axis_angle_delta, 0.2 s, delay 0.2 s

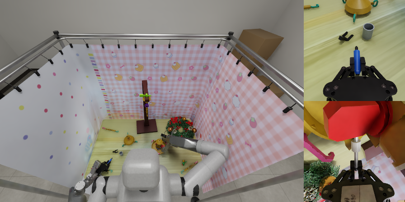R 468 -146 69, 59 31 -75, 7 90 43, 6. L 217 336 50, 79 -45 -41, -49 -87 1, 12. Camera -113 -31 1173, 69 0 -72, 0 -100 1

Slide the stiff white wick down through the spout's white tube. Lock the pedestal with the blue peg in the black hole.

right position: -1.1 0.3 -0.8; rotation: -0.23 0.97 0.10 0.7; gripper: 0.0
left position: 0.0 0.0 0.0; rotation: -0.65 0.70 0.30 0.1; gripper: 0.1
